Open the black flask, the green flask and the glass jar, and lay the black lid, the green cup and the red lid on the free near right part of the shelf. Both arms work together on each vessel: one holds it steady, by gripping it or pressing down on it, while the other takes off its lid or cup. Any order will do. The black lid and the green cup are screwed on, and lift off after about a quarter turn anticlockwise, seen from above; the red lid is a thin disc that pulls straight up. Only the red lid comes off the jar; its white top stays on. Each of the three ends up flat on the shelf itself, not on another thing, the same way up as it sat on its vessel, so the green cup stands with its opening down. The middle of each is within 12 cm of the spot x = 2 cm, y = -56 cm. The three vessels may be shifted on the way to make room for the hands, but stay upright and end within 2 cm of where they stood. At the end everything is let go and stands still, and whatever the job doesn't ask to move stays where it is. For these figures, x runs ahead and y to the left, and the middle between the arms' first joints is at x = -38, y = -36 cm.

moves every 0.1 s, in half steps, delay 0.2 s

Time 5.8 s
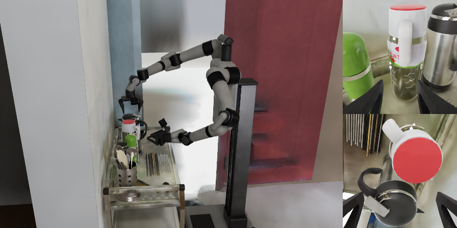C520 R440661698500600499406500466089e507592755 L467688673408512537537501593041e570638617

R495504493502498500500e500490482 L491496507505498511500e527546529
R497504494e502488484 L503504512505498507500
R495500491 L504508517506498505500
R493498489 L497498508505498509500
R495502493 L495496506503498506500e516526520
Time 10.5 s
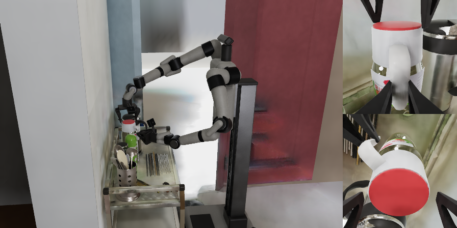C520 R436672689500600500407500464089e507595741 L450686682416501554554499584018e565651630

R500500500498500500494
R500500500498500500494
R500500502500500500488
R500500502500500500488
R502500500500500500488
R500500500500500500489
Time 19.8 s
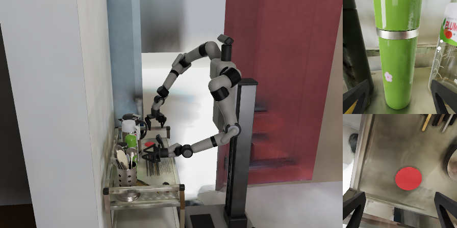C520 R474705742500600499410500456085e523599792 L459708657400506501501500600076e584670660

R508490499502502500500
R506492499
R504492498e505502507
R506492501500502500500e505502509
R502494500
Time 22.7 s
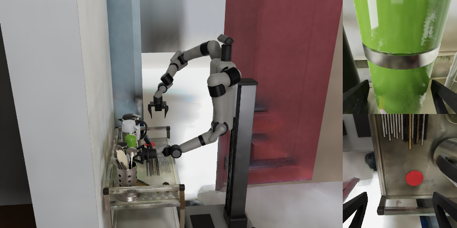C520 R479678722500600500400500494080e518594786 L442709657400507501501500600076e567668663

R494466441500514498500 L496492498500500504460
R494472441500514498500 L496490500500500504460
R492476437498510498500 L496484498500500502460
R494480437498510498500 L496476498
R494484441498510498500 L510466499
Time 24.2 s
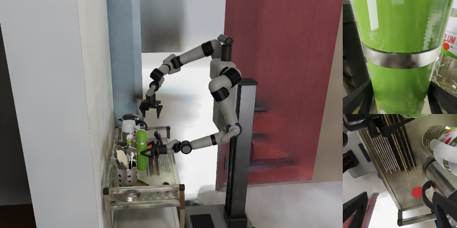C520 R470665685500600500403500526080e507595748 L458703658400508503503500600065e586670661

R497500466500504498500 L515484528500506504490
R497498466500504500500 L514486525500506504490
R497498466498504500500e508480461 L511486527500504504490
R499498470e508474463 L510486523500504504490
R493496473500502502500 L508484521502504504490
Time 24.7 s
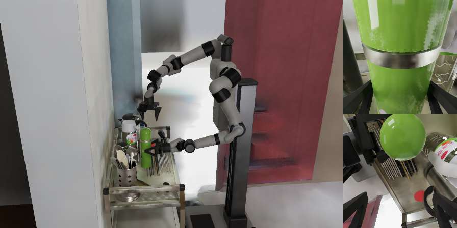C520 R469665678501600500405501531080e507594740 L463703665401508507507500600065e591669661

R498498480 L505486513
R502500480 L503486514
R500500482 L503486514500502504490
R500502484498500500500e510474477 L503484512
R502502482e513470475 L503486508
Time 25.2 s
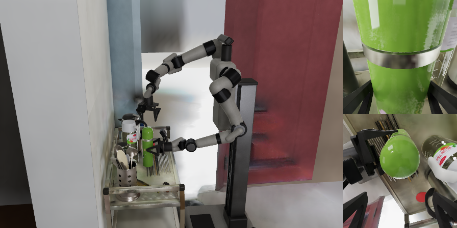C520 R468664675501600501406501534080e509591734 L465703669401508509509499600065e593669661

R496494483 L503486510500502504490
R498494482498500502500 L501486510
R502500484 L501486510
R501500488e510482483 L501486512500502504490
R501500490e510482485 L501486508
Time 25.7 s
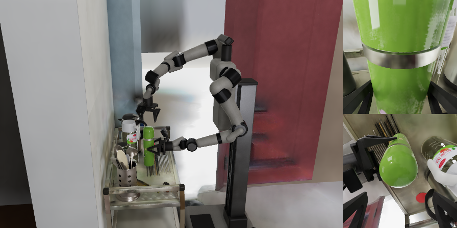C520 R467665673501600501406500534080e510587730 L466703670401508510510500599065e594669661

R501496490 L500486502e503500508
R503498488 L498484502e501502508
R503500490 L496486502
R501500492 L494486499
R503500492 L494484499
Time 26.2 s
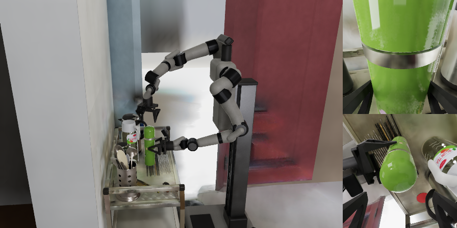C520 R467665673501600501406500535080e511585728 L467703672401509511511500599065e595669662

R503500494 L494486499
L496488500
L496492500
L498494500
hold
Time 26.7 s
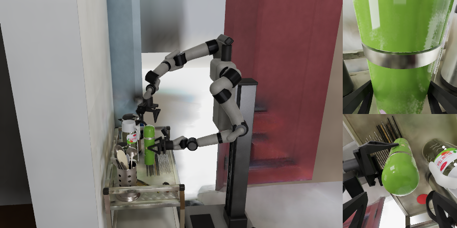C520 R468665672501600501406501534080e512585727 L467702672401508511511500599065e595669662

hold
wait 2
R500510502
R500520502
R498534504
R500544504
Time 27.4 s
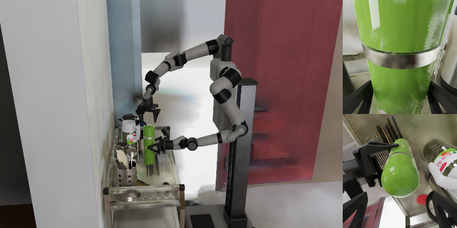C520 R467665671501600500406501534080e512585727 L466701672401507511511500599065e595669662

R500546502e503514488
R502546502e505512486
R502540500
R502536496
R502524500
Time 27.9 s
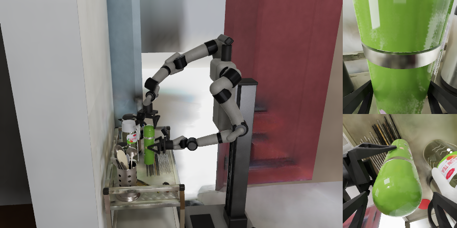C520 R467675672501600500406501534080e512589726 L466701672401507511511500599065e595669662

R502512502
R500504502500500502460
R500502502500500502460
R500504504500500500460e502494496
R502504504502500500460e505494494
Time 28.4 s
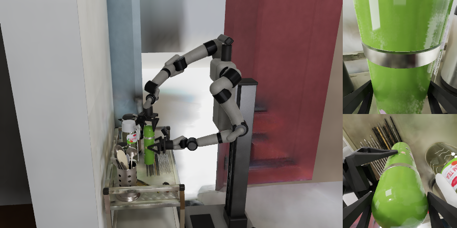C520 R467678671500600499406501535065e512592725 L466701672401507511511500599065e595669662

R500502504502500500460
R500502504502500498460
R500502502500480500490
R502502502500460500490
R504500500500434500490
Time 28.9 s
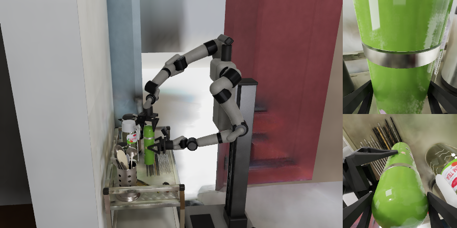C520 R467679671501600499406501534065e512591724 L466701672401507511511500599065e595669662

R502498502500420500490 L498496500
R500496504502408500490 L498494502
R499496508502402500490 L498494504
R499496508500400500490e496478536 L498494504
R499496508500402500490e495490534 L498494504
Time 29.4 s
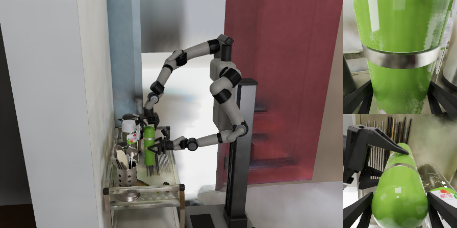C520 R468679670501600499406500467065e513583730 L467702671401508510510500599065e595669662

R499498510502404500490 L500496504
R499498508502406502490
R499500508502416500490
R499502508502424500490
R500504504500440500490
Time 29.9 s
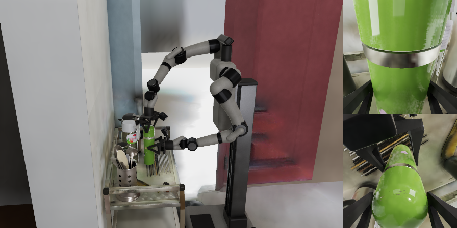C520 R468678671501600499466499406065e512581735 L466701671401507510510500599065e595669662

R500504502500452502490
R502502500500474500490
R500498500500492500490e498506504 L498496498
R502478500e499490512 L498496498
R504460502 L498496500
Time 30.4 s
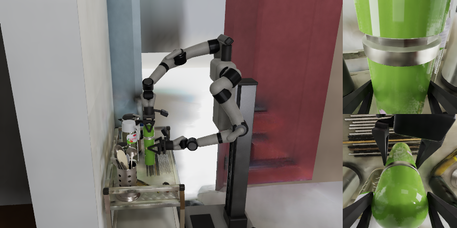C520 R468678672500600499507499400065e512583733 L467702672401508511511500599065e595669662

R502438502
R502424500 L502514496
R502436498 L504518496
R502452498 L504518496
R502474500 L504516498
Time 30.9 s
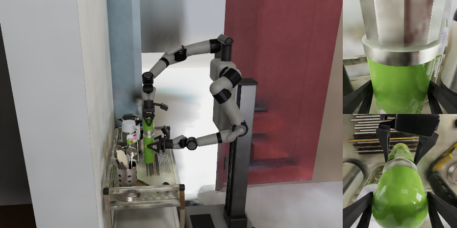C520 R468667673500600499506499400065e513578736 L466699672401505511511500599065e595669662

R504488500 L504512498
R504494500 L502506500
R504496500 L502506500
R504496500 L502506500
R504496500 L502504500
R504496500
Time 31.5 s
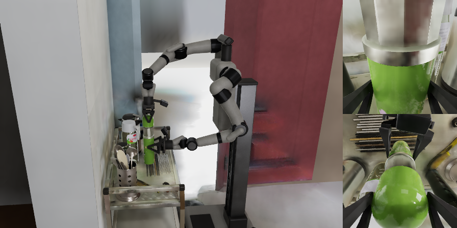C520 R468663672500600499506499400065e513575736 L466700672401506511511500599065e595669662

hold
hold
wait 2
R504500517502508500490
R507500533500516500490 L498498498
R504500559500526502490 L487500487
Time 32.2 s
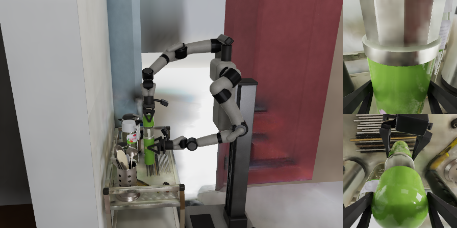C520 R469662672501600499506499400065e514574737 L466701672401507511511500599065e595669662

R500498576500534502490 L476500478
R500496564500528502490 L474498475
R500496558498528504490 L465494468
R506502563498532504490 L456500461
R506502559500526502490 L456498459500500500490
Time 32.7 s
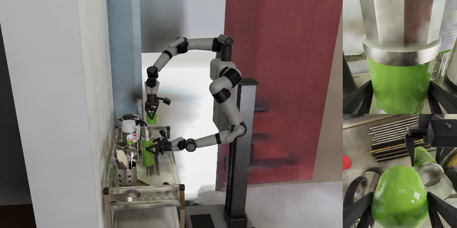C520 R473663685502600501489501401065e516567746 L464702669401508511511501599065e593669661

R500506562500526502490 L455494465
R502512564498530504490e513490552 L451496471
R504512559498526502490e511494549 L455498469
R504520565498526502490 L456498477
R506524565498528502490 L453496489
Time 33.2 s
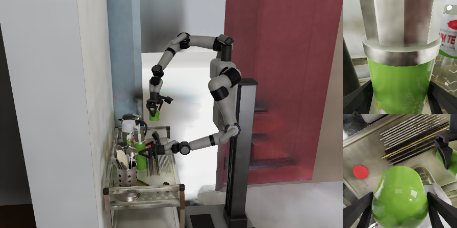C520 R476664700501600500465501406065e520562757 L454704660401510512512501599065e582669659

R509528567500526500490 L453496491
R502526562500526504490 L456496496
R502530562498526504490 L458500500
R508530561498524502490 L461502504
R502534562500524502490 L474502501
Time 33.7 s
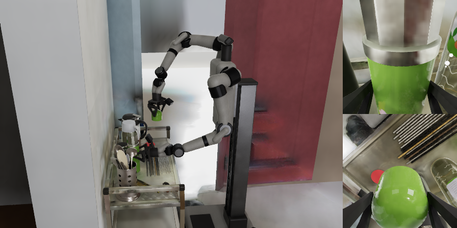C520 R479671716501600500446501416065e523562766 L445707658401509511511500599065e572668659

R504540561500524502490 L482504498
R507540553498522500490e502524540 L490508499
R505542553498522500490e502530542 L492506501
R502546560500524502490 L496510502
R499538550500522504490 L496508500
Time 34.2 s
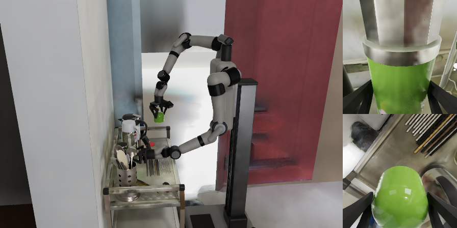C520 R481680730502600500431501428065e524565773 L440709658401508511511500599065e565667661

R499542548500522502490 L498508500
R501552552500524502490 L500508500
R499546546502520500490 L502508500
R497546552502520500490e499540530 L508508499500500496514
R495552550500524502490e499546534 L514508499500500496509
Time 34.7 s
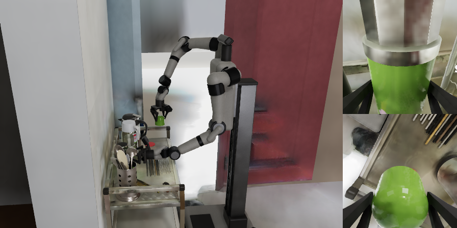C520 R482690740501600499420500440065e523571779 L440709658401506511511500599065e564667661

R496544544502520502490 L512504499500500498508
R499548546502518502490 L533514495
R495554546502520502490 L551518495
R492540543502518502490 L543520496
R498546536502518500490 L544524498503500494500
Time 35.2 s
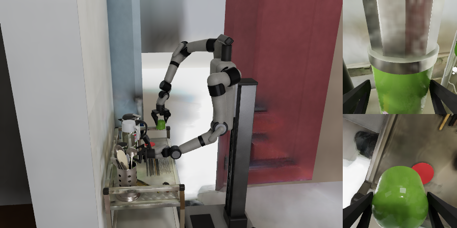C520 R482701749501600499412501453065e523580784 L442707657401505511511501599073e567668661

R491554531500520504490 L549512495
R489568533502520504490 L550508481500494496500
R504574524502516500490 L547514469501488494500
R505574509500510500490 L528506461502484496500
R496568498500508502490 L515500453502482498500e513500493
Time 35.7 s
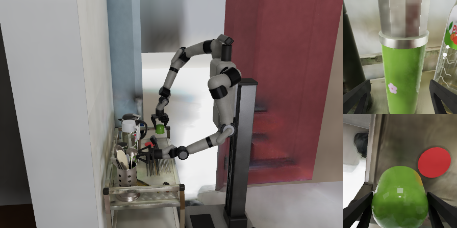C520 R481714759501600500405501468065e521590785 L452707655401506510510501600073e578669659

R496558500 L504498456502482498500e503498492
R500552498e496550496 L500496460500484498500
R498538498e500538498 L498498462500484498500
R500528502 L494494461500484498500
R499514508 L493494467502486498500
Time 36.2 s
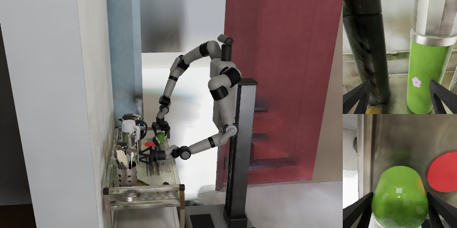C520 R481727759501600499404501472065e519601783 L455706646400506497497500600073e581669659

R497504506 L493492469502486500500
R498496504502500502514 L495496471502488500500
R498492502502500502513 L494498475502490498500
R496472504502500502512 L490500477500492498500
R496456504 L490504481502492498500e482502518
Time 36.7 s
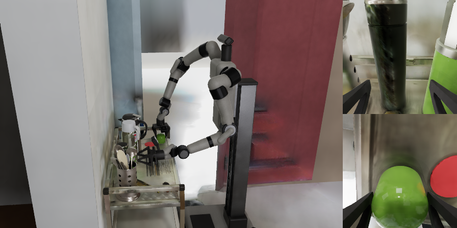C520 R482730758501600499404501473070e519604783 L453703638401505485485501599073e579669660

R493448507502504502500 L487502487502494498500e482502520
R495450510504506500500 L486508495
R500456502504508500500 L486510499
R500460496502510500500 L488508497
R501464494502510500500 L492506497
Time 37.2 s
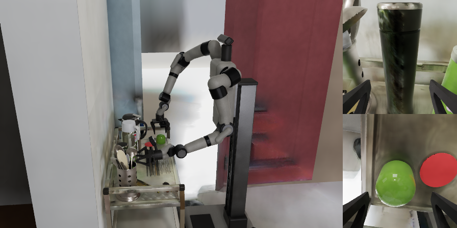C520 R481719756500600498403500474076e520596785 L450702634402505480480499598073e575669662

R501466494504510500500 L496508498
R501468492504510502500 L500510500
R501470490502510500500 L500508500e497502514
R499474494502510500500 L502508500e497502514
R498476498502510502500 L502510502
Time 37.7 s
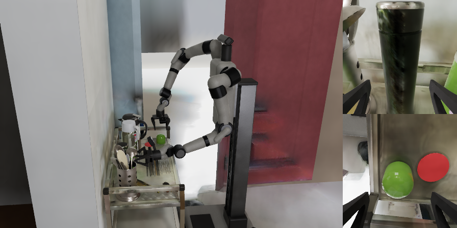C520 R482711752501600499402501480076e521590786 L448702634402505480480499598073e573669662

R497476492502510502500 L502510502
R497478494502508502500 L502506500
R494486499 L502504500
R496488502502506502500
R498490504502508502500
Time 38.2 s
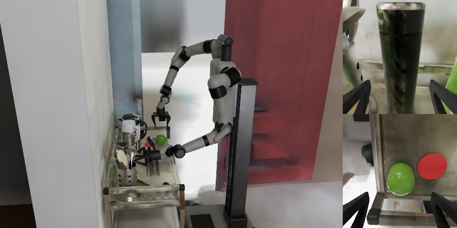C520 R483705749502600499401502487076e522587786 L448702633402505480480500598073e573669663

R494490499
R494490499
R494490501502504502500
R496490502
R494492501502504502500
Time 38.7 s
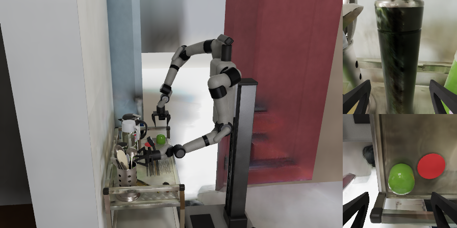C520 R483703748502600499401502490076e522586786 L448702634402506480480500598073e573669663

R496490502
R496492502502504502500
R496496504e503504508
R495500508
R497502510
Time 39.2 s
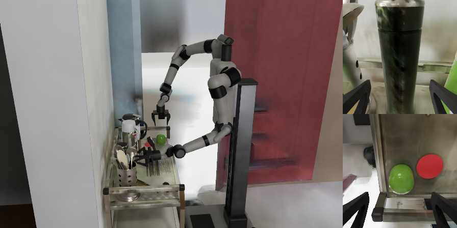C520 R483701747502600499400502492076e522585786 L448702634402506480480500598073e573669663

R503504508
R501504508
R501502506
R500502504
hold
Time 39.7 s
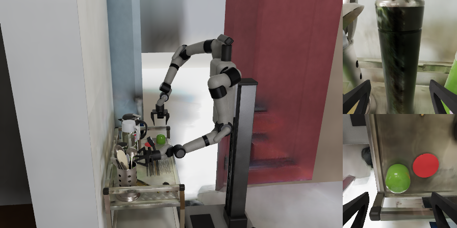C520 R481700747500600499400500493076e522585787 L448702634402506480480500598073e573669663

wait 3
R498484484 L486500497
R499470466 L473500493
R501458446 L459496492
R495448433 L447482491
R496456443 L454480493497500506500
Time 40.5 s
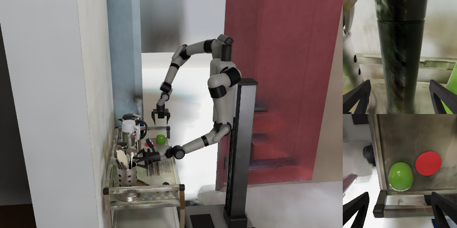C520 R483698746501600501400501494076e522584786 L446706633402509480480499598073e570669663

R499460446 L460484494
R500456444 L462488494
R499462448 L469486493
R497458445498500500500 L470480495
R499456446 L474486495
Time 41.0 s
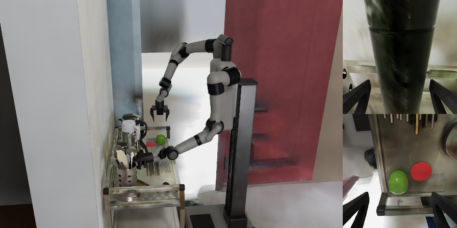C520 R481688733500600500400500494076e520580782 L438705631402508480480500598073e560666662

R503468452498502498500 L482490498
R497462447498502500500 L488486499
R497458449500506498500 L492486499
R498470458 L494490499
R493466451498504500500e488502481 L494490499500500504460
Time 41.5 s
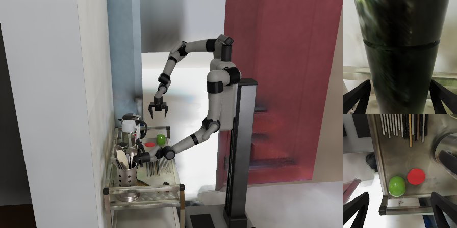C520 R480679723501600500400501498076e518578777 L434704630402507480480500598073e555664661

R492464455500510500500e486506477 L494488499500500504460
R494464441498510498500 L496486498500500502460
R495468433498510498500 L496484500500500502460
R488474437498512500500 L502474502500500502460
R488478437498512500500 L508464503
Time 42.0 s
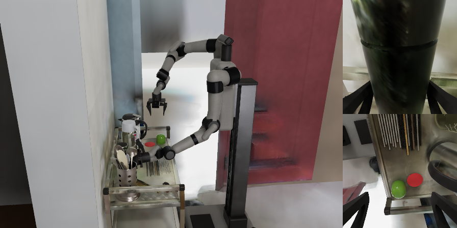C520 R478670712501600500400501505076e515578770 L434704631402507480480500598064e556664661

R492488441500510500500 L527458513
R490490441500510500500 L547464517
R492494441498510498500 L562480522
R492496441498510500500 L568494523
R495500445498508500500e496500443 L566500527
